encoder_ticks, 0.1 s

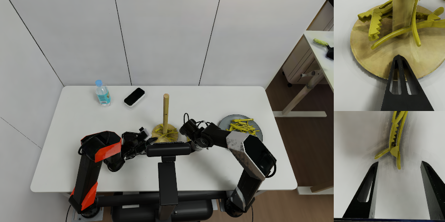R joints 46 98 -61 36 -13 22, 232 -149 40, 27 5 -96, 35 -94 5, 45. L joints -43 118 -18 -82 -12 8, 285 37 15, 54 -76 -37, -82 -58 -2, 0. Camera -151 5 953, 54 -2 -84, -1 -100 2
2573,3162,1353,2459,1905,2299,45,1555,3390,1845,1113,1914,2137,0

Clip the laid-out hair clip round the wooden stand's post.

2686,3100,1548,2213,1724,2450,46,1556,3402,1852,1143,1915,2138,0
